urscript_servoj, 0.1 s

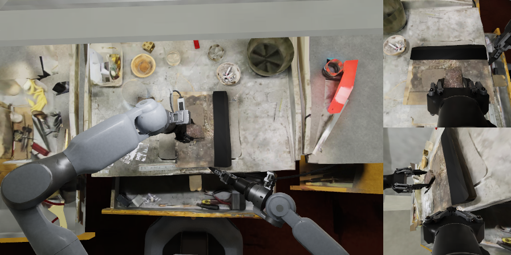R joints -58 30 -14 117 121 -15 8, 373 -49 25, 44 74 -51, -12 -51 -85, 0. L joints 145 55 -95 -88 -57 32 38, 505 20 72, 2 -42 -91, -100 -6 0, 56. Camera 307 18 1215, 18 1 -98, 2 -100 0
servoj([-1.0062, 0.5164, -0.2363, 2.0466, 2.1203, -0.2687, 0.1472]) # right
rq_move(255) # right
servoj([2.5228, 0.9544, -1.6516, -1.5374, -0.9989, 0.5666, 0.6611]) # left
rq_move(97) # left

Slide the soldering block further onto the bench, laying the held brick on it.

servoj([-1.0091, 0.5102, -0.2285, 2.0499, 2.1180, -0.2541, 0.1421]) # right
servoj([2.5235, 0.9528, -1.6497, -1.5354, -0.9987, 0.5670, 0.6597]) # left
rq_move(214) # left
